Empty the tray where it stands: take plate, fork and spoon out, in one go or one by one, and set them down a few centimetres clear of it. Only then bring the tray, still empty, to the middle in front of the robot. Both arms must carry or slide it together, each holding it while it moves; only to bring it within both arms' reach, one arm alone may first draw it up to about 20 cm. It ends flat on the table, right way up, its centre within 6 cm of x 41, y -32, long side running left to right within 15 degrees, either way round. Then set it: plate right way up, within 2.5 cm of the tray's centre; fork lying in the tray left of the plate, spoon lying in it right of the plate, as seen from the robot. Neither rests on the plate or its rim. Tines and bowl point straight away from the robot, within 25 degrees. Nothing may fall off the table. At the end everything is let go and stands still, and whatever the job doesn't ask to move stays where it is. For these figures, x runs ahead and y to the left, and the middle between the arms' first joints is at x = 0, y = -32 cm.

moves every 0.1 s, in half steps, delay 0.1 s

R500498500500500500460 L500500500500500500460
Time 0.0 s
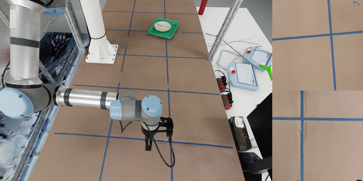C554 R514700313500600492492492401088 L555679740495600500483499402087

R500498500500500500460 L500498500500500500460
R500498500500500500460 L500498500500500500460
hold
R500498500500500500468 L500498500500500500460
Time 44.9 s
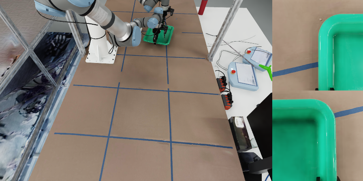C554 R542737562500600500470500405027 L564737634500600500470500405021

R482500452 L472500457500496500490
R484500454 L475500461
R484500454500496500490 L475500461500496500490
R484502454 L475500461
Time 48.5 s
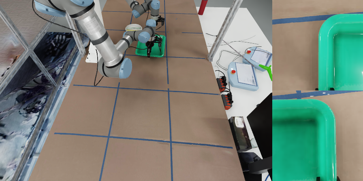C554 R525737516500600500484500401026 L536737590500600500484500401021

R484498454500496502490 L472500457
R482500454 L472500457500496500490
R482500454500496500490 L472500457
R482500454 L472500457500496500490
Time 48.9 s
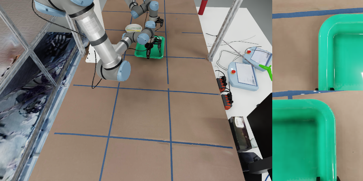C554 R524737512500600499485499401026 L534737586500600500485500401021

R482500454500496500490 L472498455500496500490
R484498456 L475498459
R484498456502496500490 L475498459500496500490
R484498456 L472498457498496500490
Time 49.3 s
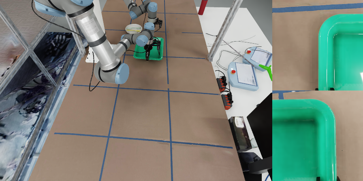C554 R521737506500600499487499401026 L530737580500600501487501401021

R482498456502496500490 L473500459498496500490
R483500458 L475500459
R485500460500496500490 L475500463500496502490
R485500464 L477500465
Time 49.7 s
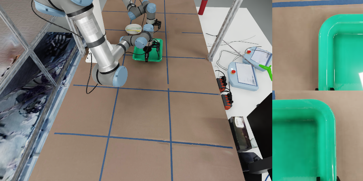C554 R520737501500600500488500401026 L528737576500600500488500401021

R488498467 L480500468
R488498469 L480500470500496500490
R489498473500498500490 L483500474
R491498475 L483500476
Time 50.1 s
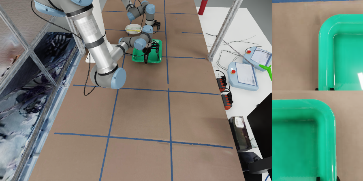C554 R518737497500600500489500401026 L525737572500600500490500401021

R491498477 L485500478
R492498481 L488500481
R494502483 L490502483
R494504485500498500490 L490506487
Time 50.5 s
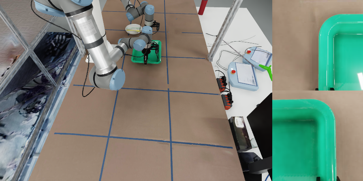C554 R517737495500600500490500400026 L523737570500600500490500400021

R494506487 L493508489
R497508488 L493510491
R497508490 L493510491
R497508492 L493510493
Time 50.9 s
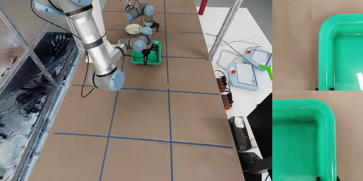C554 R517738494500600499491499400026 L523738568501600500490500400021

R495508493 L493510493500498502490
R495508493 L493508495
R495508493 L493508495
R495508495 L493508495
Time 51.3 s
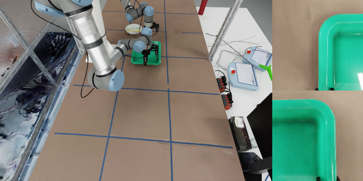C554 R517739493500600500491500400026 L522739568500600500491500400021

R495508495 L495508495
R495510495 L495508495
R495510495 L495508495
R495508493 L495508495
